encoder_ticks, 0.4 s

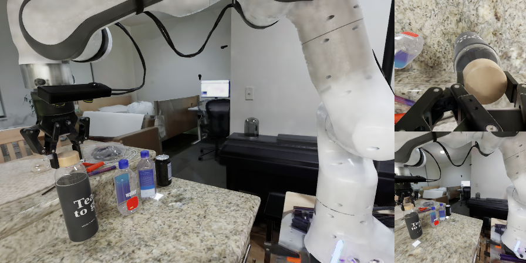R joints 12 20 14 -94 -7 114 31, 603 259 246, 0 -4 -100, 2 100 -4, 50. Camera 117 538 420, 42 -87 -24, -90 -43 -2
2180,2270,2212,977,1965,3339,2396,50

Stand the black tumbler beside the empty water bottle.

2121,2210,2198,889,2011,3378,2302,10
